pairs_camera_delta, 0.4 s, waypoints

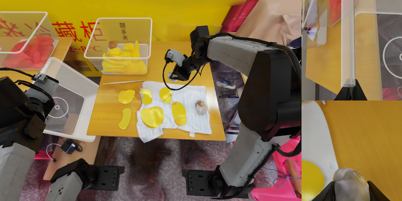R 108 -124 601, -47 19 86, 40 -82 40, 33. L -408 -11 424, -65 -31 69, 57 40 72, 3. Camera 547, -2 -44 -90

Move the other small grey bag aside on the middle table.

R: position x=+19 y=-11 z=+49 rotation rx=-0.3 ry=-0.5 rz=+2.3 grip=-12 | L: position x=+0 y=+0 z=+0 grip=-3
